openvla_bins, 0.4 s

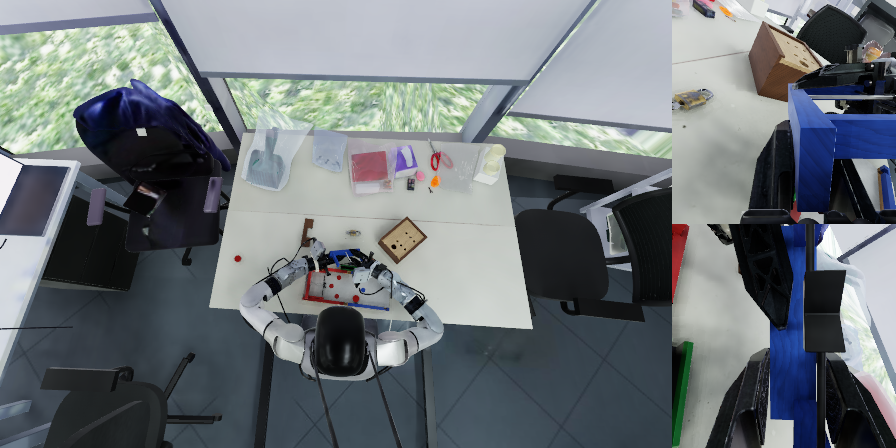R 55 113 1043, -76 -46 45, 18 -83 -53, 29. L 21 117 1042, 94 -24 24, 34 61 -71, 10. Camera 1122, 1 -32 -95

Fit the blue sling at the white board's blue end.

128 128 128 128 128 129 130 128 128 128 129 127 128 0
